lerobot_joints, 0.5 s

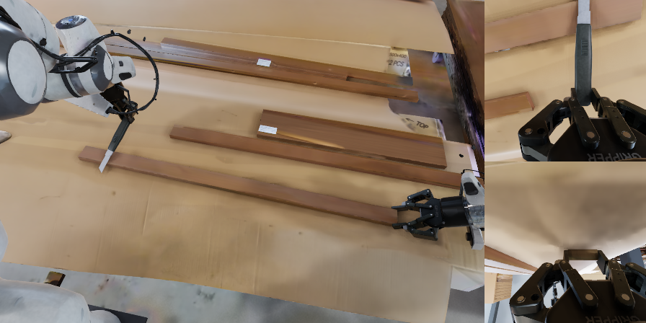R joints 89 -63 -121 -132 -16 138 -110, 447 -359 18, 4 77 -64, -100 5 0, 49. L joints 6 25 9 -116 -10 146 35, 601 481 88, 8 -3 -100, 25 97 -1, 28. Camera 6 -20 812, 56 12 -82, 20 -98 -1
{"right_j1.pos": 88.5, "right_j2.pos": -62.6, "right_j3.pos": -120.5, "right_j4.pos": -132.4, "right_j5.pos": -15.8, "right_j6.pos": 138.1, "right_j7.pos": -109.8, "right_grip.pos": 55, "left_j1.pos": 5.9, "left_j2.pos": 25.4, "left_j3.pos": 8.6, "left_j4.pos": -116.4, "left_j5.pos": -10.3, "left_j6.pos": 145.6, "left_j7.pos": 35.4, "left_grip.pos": 31}

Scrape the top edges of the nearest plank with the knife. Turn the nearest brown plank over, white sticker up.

{"right_j1.pos": 88.7, "right_j2.pos": -62.8, "right_j3.pos": -120.9, "right_j4.pos": -132.7, "right_j5.pos": -15.9, "right_j6.pos": 138.7, "right_j7.pos": -109.7, "right_grip.pos": 10, "left_j1.pos": 3.7, "left_j2.pos": 20.4, "left_j3.pos": 3.0, "left_j4.pos": -125.4, "left_j5.pos": -17.1, "left_j6.pos": 153.5, "left_j7.pos": 32.3, "left_grip.pos": 0}
